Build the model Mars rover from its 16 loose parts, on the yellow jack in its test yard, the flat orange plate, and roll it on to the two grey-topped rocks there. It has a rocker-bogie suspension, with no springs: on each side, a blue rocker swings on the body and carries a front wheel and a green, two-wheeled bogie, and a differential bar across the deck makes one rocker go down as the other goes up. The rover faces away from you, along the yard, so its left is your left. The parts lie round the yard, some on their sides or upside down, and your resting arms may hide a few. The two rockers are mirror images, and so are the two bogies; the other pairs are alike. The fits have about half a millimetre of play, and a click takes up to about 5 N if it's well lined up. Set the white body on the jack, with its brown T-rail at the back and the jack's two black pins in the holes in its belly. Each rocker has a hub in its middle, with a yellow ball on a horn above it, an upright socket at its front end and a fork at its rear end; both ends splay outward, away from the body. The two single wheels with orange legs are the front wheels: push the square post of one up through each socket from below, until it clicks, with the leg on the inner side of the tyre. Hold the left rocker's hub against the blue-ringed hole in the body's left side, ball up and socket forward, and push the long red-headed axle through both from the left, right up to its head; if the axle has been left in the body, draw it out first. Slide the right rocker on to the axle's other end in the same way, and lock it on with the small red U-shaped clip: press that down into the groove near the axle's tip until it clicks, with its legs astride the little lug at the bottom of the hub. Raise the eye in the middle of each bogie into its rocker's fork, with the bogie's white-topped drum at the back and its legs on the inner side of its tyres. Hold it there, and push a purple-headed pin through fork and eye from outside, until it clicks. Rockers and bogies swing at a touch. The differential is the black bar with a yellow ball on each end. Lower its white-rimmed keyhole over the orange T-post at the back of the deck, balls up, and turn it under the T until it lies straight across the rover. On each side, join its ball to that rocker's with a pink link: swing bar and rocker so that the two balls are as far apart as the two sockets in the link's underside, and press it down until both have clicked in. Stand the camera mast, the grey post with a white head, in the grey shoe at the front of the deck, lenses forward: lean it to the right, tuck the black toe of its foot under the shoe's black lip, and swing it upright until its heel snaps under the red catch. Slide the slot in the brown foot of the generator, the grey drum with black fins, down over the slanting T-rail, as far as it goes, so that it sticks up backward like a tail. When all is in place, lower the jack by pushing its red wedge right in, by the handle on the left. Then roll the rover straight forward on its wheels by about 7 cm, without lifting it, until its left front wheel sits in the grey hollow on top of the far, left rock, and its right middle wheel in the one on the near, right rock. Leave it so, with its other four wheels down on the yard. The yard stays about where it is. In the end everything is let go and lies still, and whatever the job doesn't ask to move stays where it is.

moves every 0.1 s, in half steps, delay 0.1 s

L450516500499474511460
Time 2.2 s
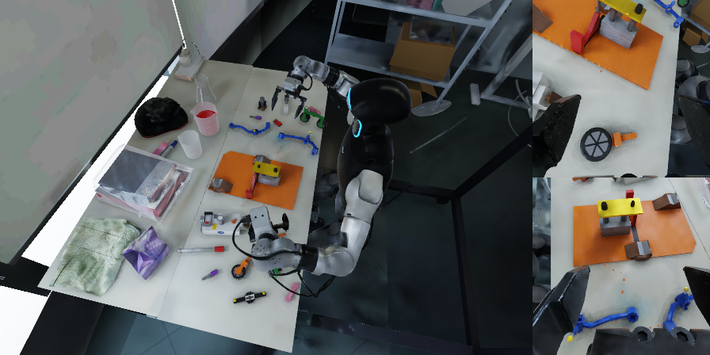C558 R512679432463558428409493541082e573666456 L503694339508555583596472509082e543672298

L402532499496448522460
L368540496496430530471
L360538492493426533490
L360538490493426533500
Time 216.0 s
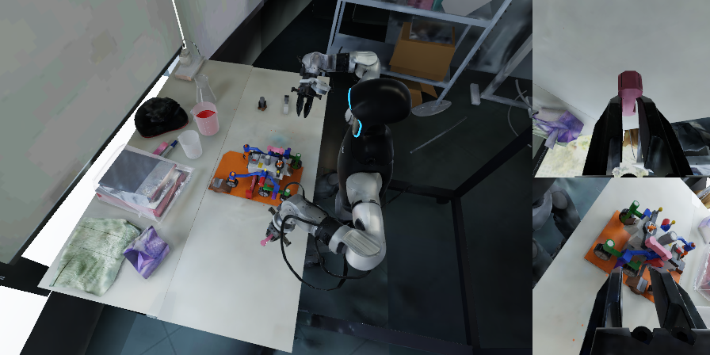C558 R525670417481558420415451484021e579642453 L500697324464593493558517420009e548642296

R407558443469516501500 L471442631509546502492
R440538471484514502500 L483438630503548503492
R473512493495508504500 L491434627500550506492
R493496506499504504500 L507444627489558512492
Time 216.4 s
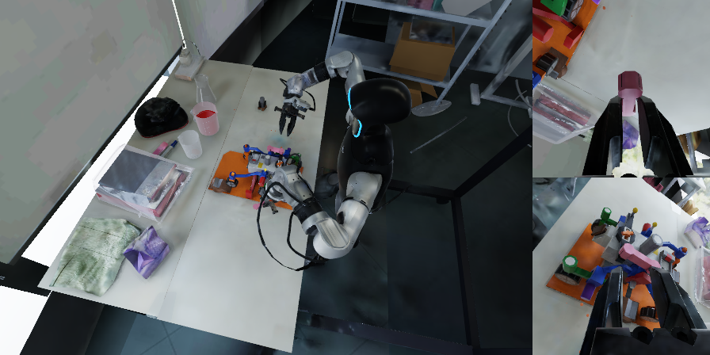C558 R512679408477545413413451498021e564642454 L496687348463593508531520407009e532644304

R499498502 L520456627481562514492
L535490617470564519492e446460601
L541516601463562525492e458458610
L526524553474538518492
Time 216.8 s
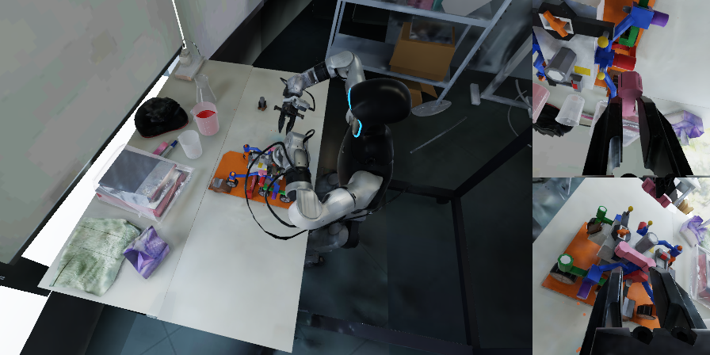C558 R511678408475544414413450499021e564642454 L501682371460591512489508401009e520640319

L510516520490514507492
L494498502
L495494505
L495494505
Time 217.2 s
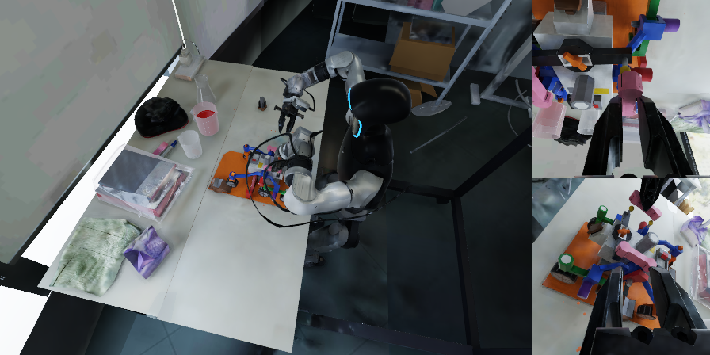C558 R511679408475544414414450499021e564642454 L504685375458590509479499402009e518638326

L495494505
L497494505
L499496502
hold
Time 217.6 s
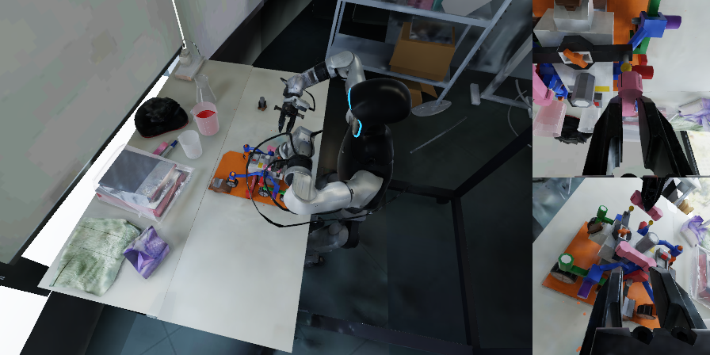C558 R511679408475544414414450499021e564642454 L503684375457590509478499402009e518638326

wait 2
L499498504502504506492
L497498505505506509492
L499500504504504507492
Le504488499
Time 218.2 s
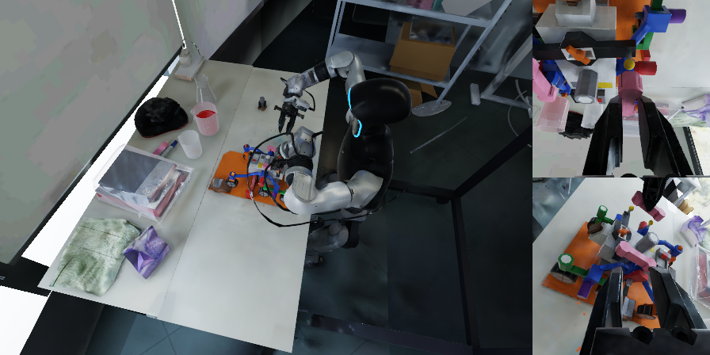C558 R511679408475544414414450499021e564642454 L503684376454588511476500403009e518637326

Le504488501
L501506498
L503506495
L503504497
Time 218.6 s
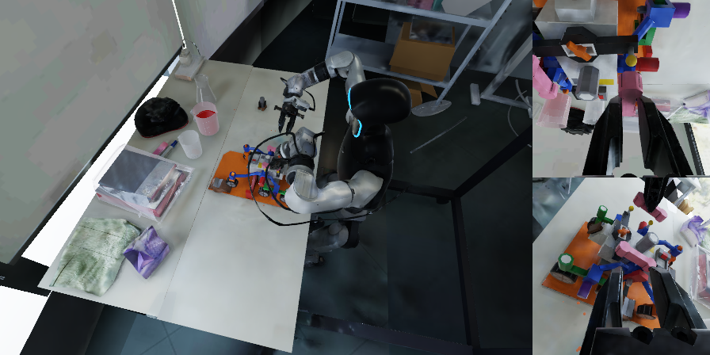C558 R511678408475544414414450499021e564642454 L502684376452587512476500403009e519636326

hold
hold
hold
hold
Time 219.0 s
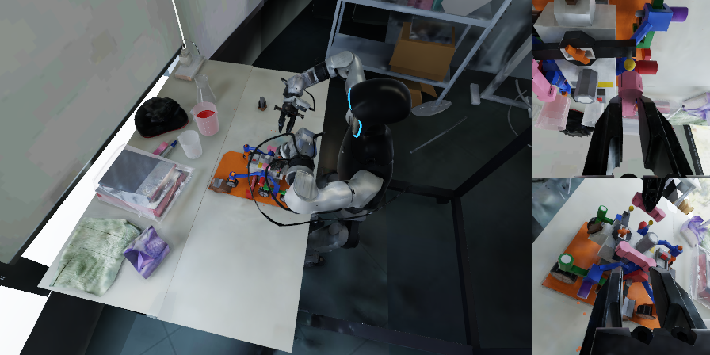C558 R511678408475544414414450499021e564642454 L503684376453587512476500403009e519636326

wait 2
L500502500
L500508500
L500510500
L500512500e504486505
L498512501e506482507
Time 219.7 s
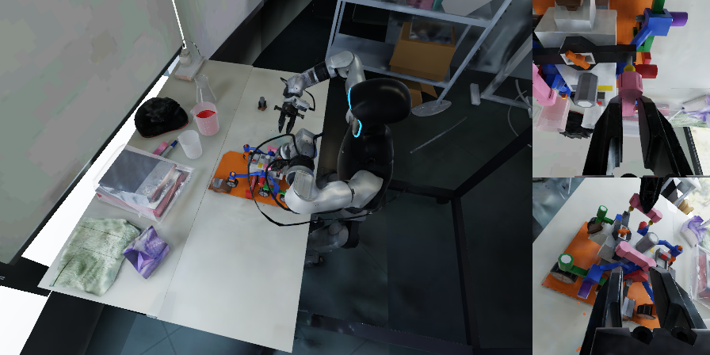C558 R511678408475544414414450499021e564642454 L503685376453588512476501403009e519636326

L499512498
L501518498
L502516499
L500516500
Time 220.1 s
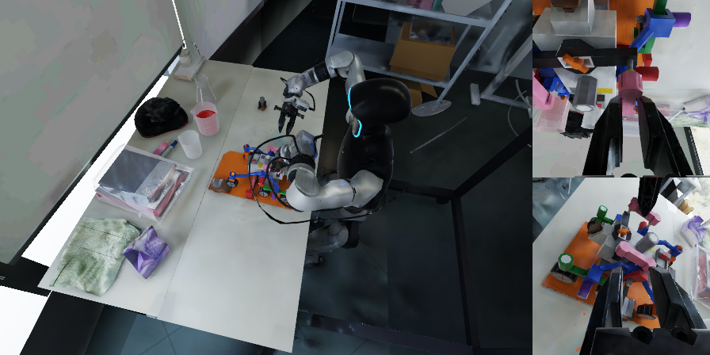C558 R511678408475544414414450499021e564642454 L503687376453587512476501403009e519634327

L499516498
L500518500e500494508
L500518500e500494508
L500518500
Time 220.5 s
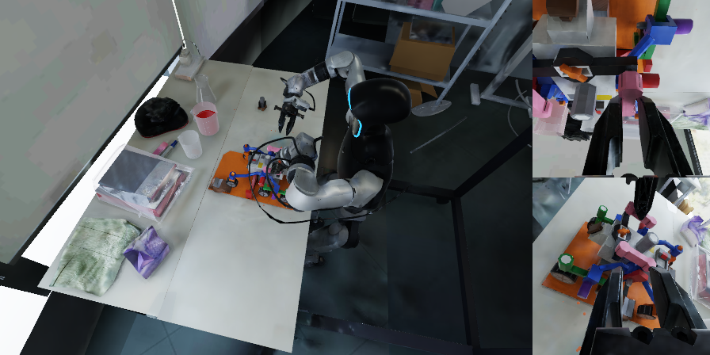C558 R511678408475544414414450499021e564642454 L503689376453587512477501403009e519634327

L504520499
L506520498
L507518496496502495492
L507518496496502493492
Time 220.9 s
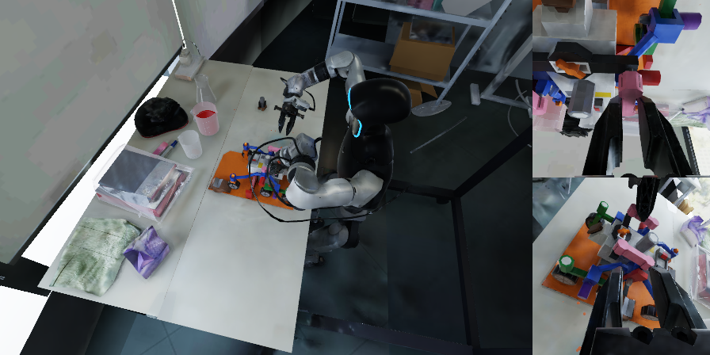C558 R511678408475544414414450499021e564642454 L502689376451586512478501402009e519634328

L508518498496502493492
L508516498496502495492
L510516497496502495492
L510516497496502495492
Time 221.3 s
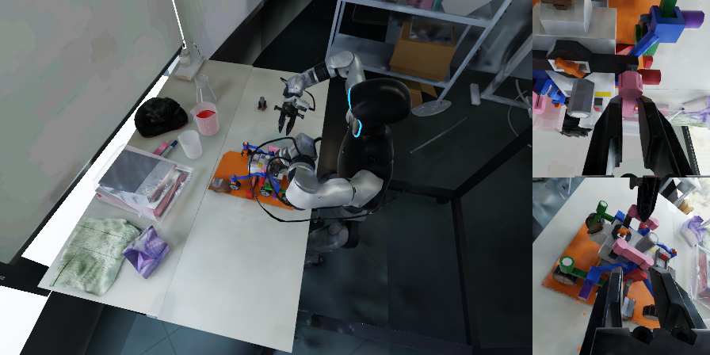C558 R511678408475544414414450499021e564642454 L501689376450586512478501402009e519634328

L510516497496502495492
R533510534521502488515 L504508499497502497492
R566522571542502478515 L500498500500500500492
R584542599557504467508 L500500500500502500514
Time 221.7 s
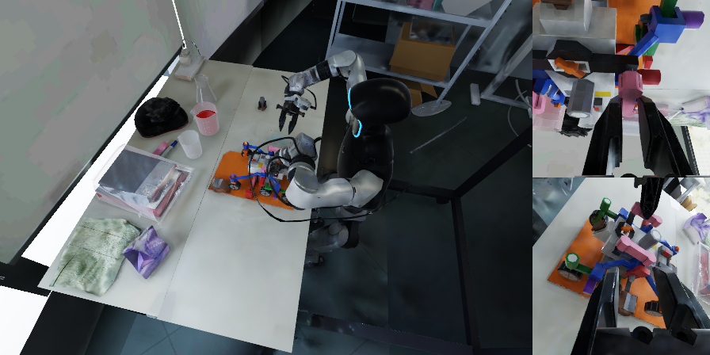C558 R514678412475550417413451497031e568641454 L501689376450586512478501402009e519634328

R587558602562504462500 L502502501499502498514
R569562609567506464500 L514480498499502498510
R556564615569508466500 L526456495
R537566623572510469500 L522418498507504496500
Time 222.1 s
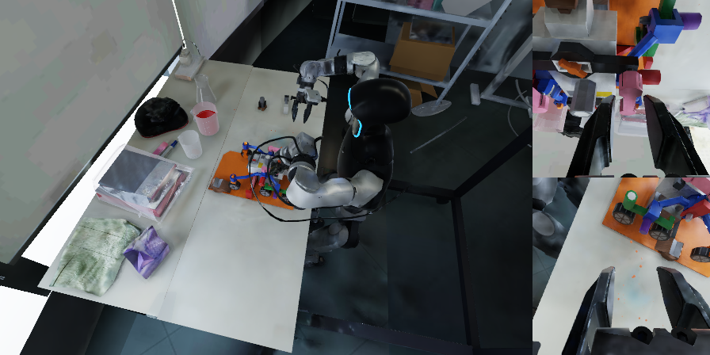C558 R528687430485580442405473487035e580642453 L503687376451586512477501403021e520632327

R523562633574516475500 L513398501512510492500
R513556640575520479500 L478400481520512490500e545480437
R507548641576520481500 L454414461524514489500e540500435
R484546634577524484500 L440470421513506494500
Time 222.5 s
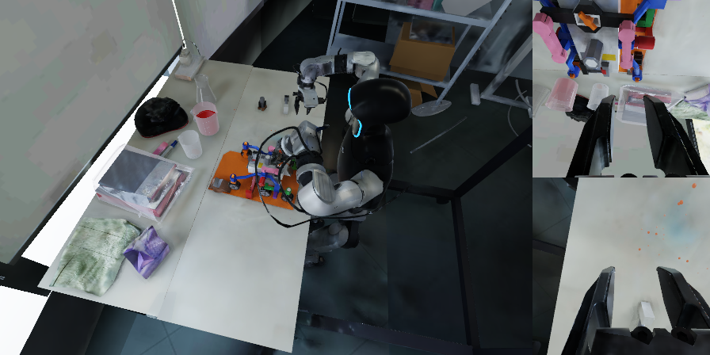C558 R532698452495598482401493488035e579642453 L501670373453586522474510404021e527628319

R465548626576526489500 L441518396500500500500
R440556611576528495500 L452566389487496506500
R423558603575530501500 L463590392481496505500
R447536569551522502500e424532497 L476608401478496504500
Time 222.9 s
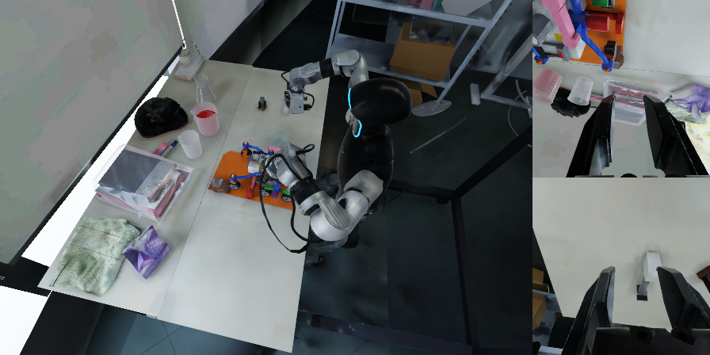C558 R524708470503597524400503498035e567641454 L492674356454586523477513404021e533634307

R480508547526516505500e477526500 L484612407478496504500
R493486525510508507500 L490572443485498504500
R484482511506500507500 L493530477491500505500
R497492511 L497504497
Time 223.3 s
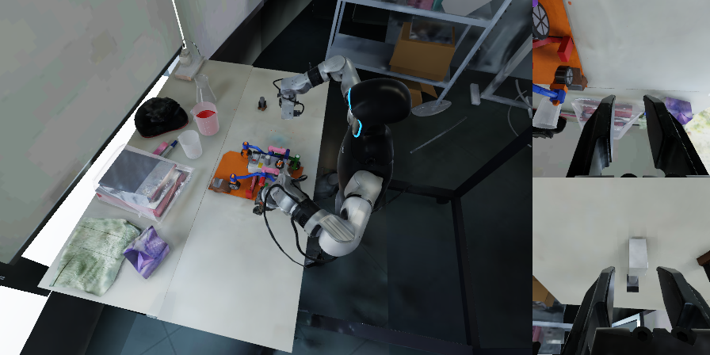C558 R519712476503592538400501506035e559645453 L489689342453587512480503402021e536639302

R498494509 L500504500
R498496507
R499498504
hold
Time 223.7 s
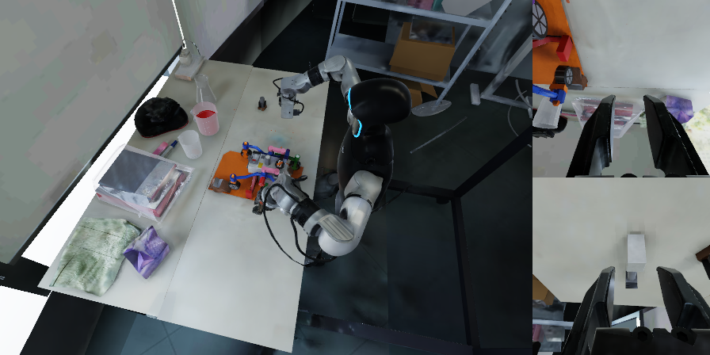C558 R519711477503592540400501506035e559645453 L489690342452587512479502402021e536639302

hold
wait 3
R499518511500504500500
R498538523502506499500
R501552527499506498500
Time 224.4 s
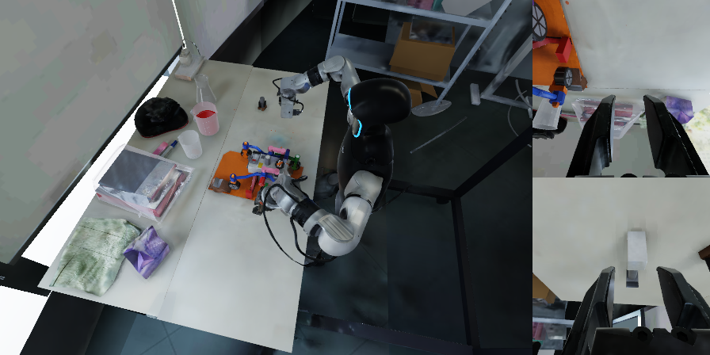C558 R519712478504591541400502507035e558646453 L489690342452587512479502402021e536639302

R501554527
R504546522
R505536517
R503520512
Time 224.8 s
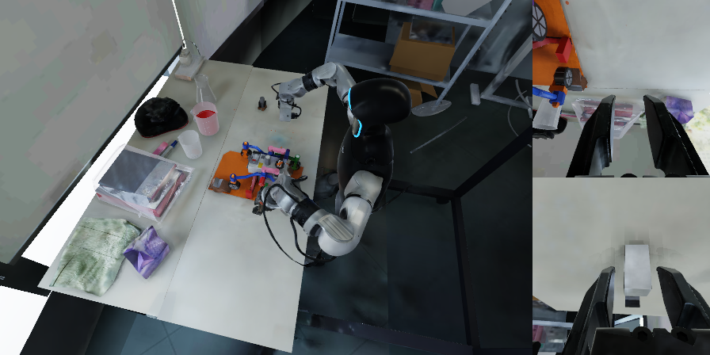C558 R518721482505591541400502508035e554651452 L489690342452587512479502402021e536639302

R504510505
R504506501500502500464
R506506498499502498464
R506506498499502498479
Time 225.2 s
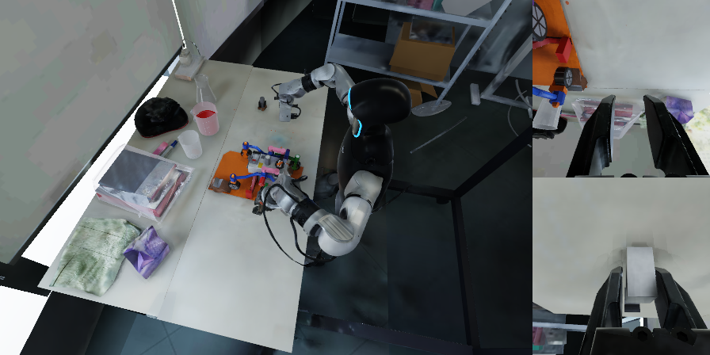C558 R518722484505591541400501508021e553652452 L489690342452587512479502402021e536639302

R508506498499502498481
R506506498499500498481
R506506498499500498481
R506494498
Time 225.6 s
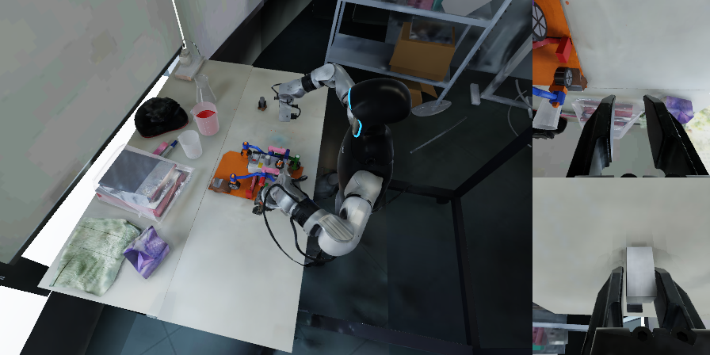C558 R518722484504591541400501509020e553652452 L489690342452587512479502402021e536639302

R506482498
R503454497
R501430502
R501450502
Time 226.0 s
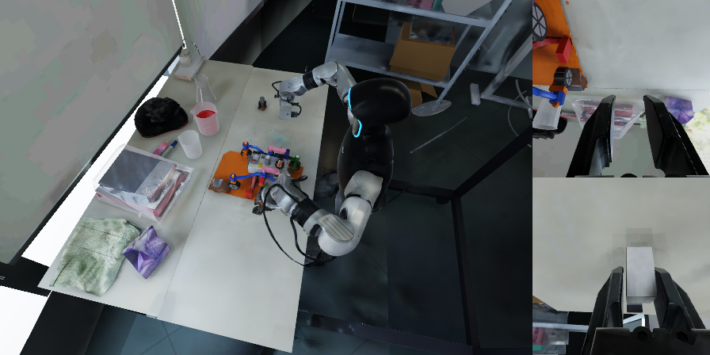C558 R518718483505592540400501510020e555650453 L489690342452587512479502402021e536639302

R502480499
R498494499
R496494501
R497494503
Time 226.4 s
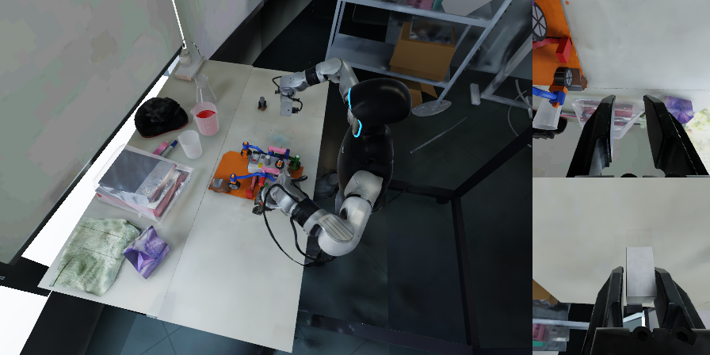C558 R519714483505592540400502509020e557647453 L489690342452587512479502402021e536639302

R495494504
R496494501
R496496501
R498496501
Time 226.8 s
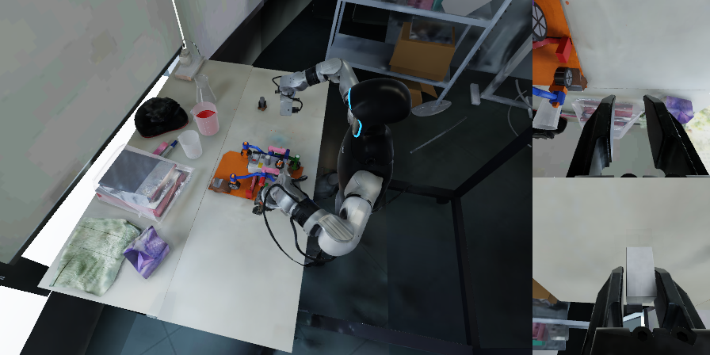C558 R519713483505591540400502509020e557647453 L489690342452587512479502402021e536639302

hold
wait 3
R479470462485500504490 L495502520516486483500
R460440424469500509490 L493506540534470465500
R447424393456500513490 L493506554546460451500
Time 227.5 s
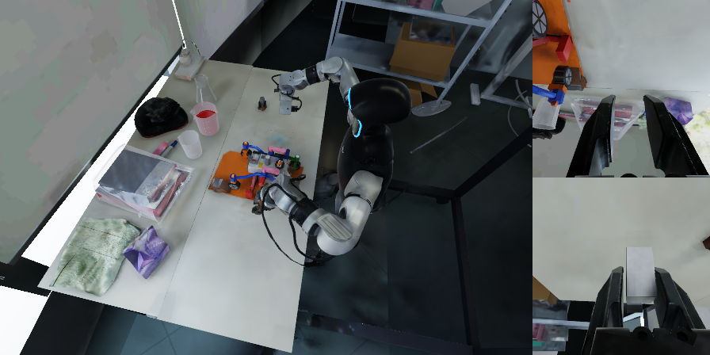C558 R516709481503593537400500509020e557646453 L488690344456589514483506402021e534639303

R448426382449498510490 L497504555550458448500
R450432375446498509490 L499498556552460448500
R448436369444498510490 L501494556554462447500
R450442360439498511490 L501488554555466445500
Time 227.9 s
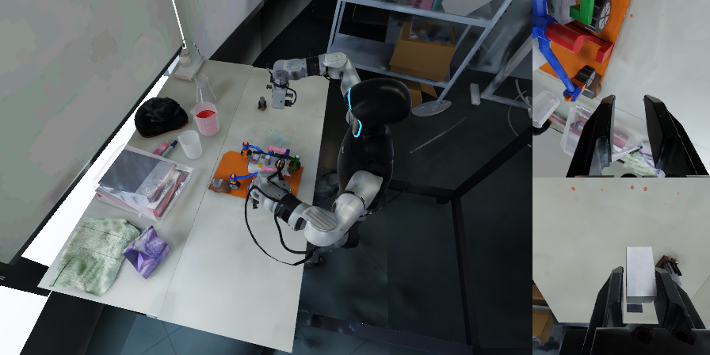C558 R507696461497599511401495510020e556641451 L489692354479593531512534407021e528641308

R453444357437500512490 L501482554557468446500
R456450352430500511490 L499476546558470448500
R457452350429500512490 L497470542558472448500
R462446351422500512490 L491466536560474450500
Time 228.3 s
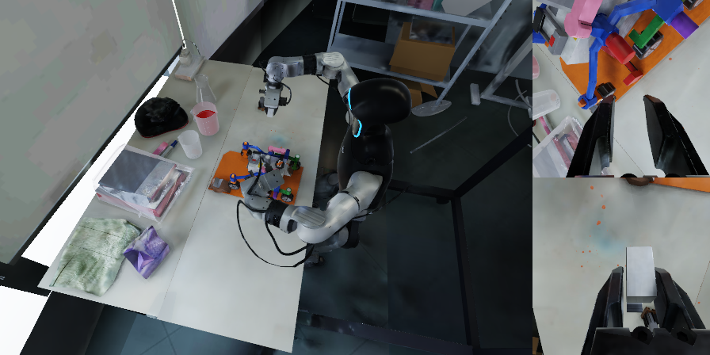C558 R500687438491596474401494512020e552640449 L490692363500582557544551426021e524646311

R464438352418500511490 L488460530561474451500
R467426362413500510490 L481454522564472453500
R470418371413502510490 L478450517564472455500
R474424395412504513490 L482460509544482473500
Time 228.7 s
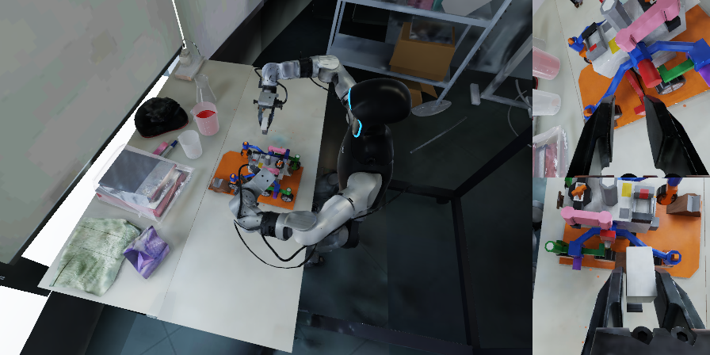C558 R494679414486574434401496516020e549643448 L489689368512557581572552453021e522653313

R479432410411504515490 L487466504523492492500
R483450434411504517490 L492476502509498502500
R484460451412504519490 L494484502
R484474473412508521490 L494484502
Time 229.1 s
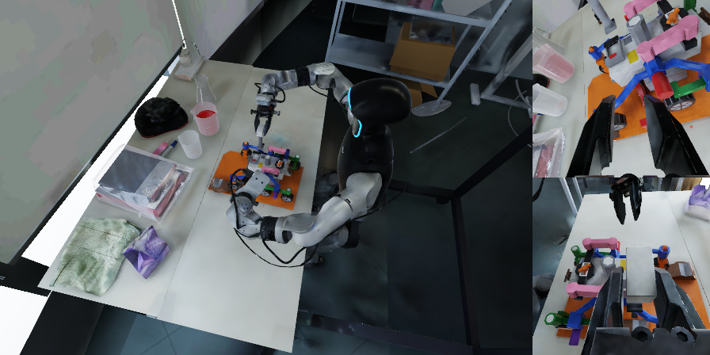C558 R491673401481533408402502521020e548651449 L488686369512546588579550464021e521657313

R483484492413512523490 L496486501
R486482502441510519490 L496488501
R491482505472506510490 L498492501
R493474506490504509490 L498494501
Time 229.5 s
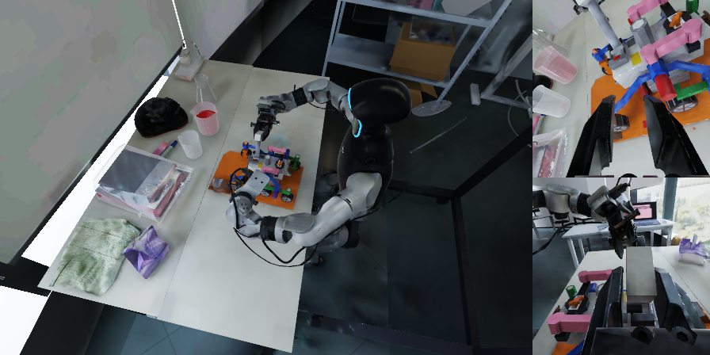C558 R489674399474492404403504526020e547665448 L487685369511544589579551465021e521656313

R498482501493500504490
R498484501495500504490
R498484501495500504490
R498488499
